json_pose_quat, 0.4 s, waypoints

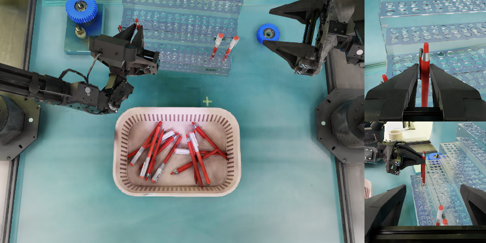R 143 -181 270, 26 96 -12, 96 -26 1, 63. L 200 101 155, 95 -26 -17, -26 -97 1, 11. Camera -161 6 793, 21 -2 -98, 0 -100 2
{"right": {"position": [0.143, -0.181, 0.270], "rotation": [0.399, -0.592, -0.458, -0.529], "gripper": 0.063}, "left": {"position": [0.200, 0.101, 0.155], "rotation": [0.087, 0.760, -0.097, 0.637], "gripper": 0.011}}

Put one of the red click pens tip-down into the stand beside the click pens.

{"right": {"position": [0.144, -0.180, 0.269], "rotation": [0.401, -0.595, -0.454, -0.528], "gripper": 0.064}, "left": {"position": [0.200, 0.102, 0.143], "rotation": [0.084, 0.763, -0.101, 0.633], "gripper": 0.000}}
